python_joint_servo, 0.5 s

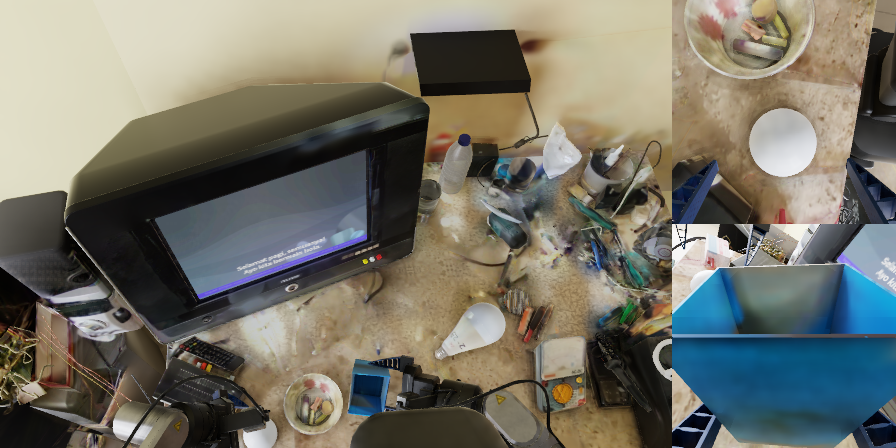R joints -3 -39 30 -96 75 -36 -31, 311 -27 114, 33 86 -39, 87 -12 48, 82. L joints 4 60 -18 -111 -104 -60 -25, 234 249 76, 8 -46 -88, -98 -18 0, 101. Camera 59 56 1270, 49 -2 -87, -6 -100 -1
right.servo_j([-0.053, -0.679, 0.526, -1.681, 1.307, -0.630, -0.541])
right.gripper.move(0.082)
left.servo_j([0.075, 1.049, -0.314, -1.943, -1.811, -1.055, -0.439])
left.gripper.move(0.101)

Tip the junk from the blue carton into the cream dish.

right.servo_j([-0.098, -0.655, 0.492, -1.496, 1.159, -0.771, -0.484])
right.gripper.move(0.076)
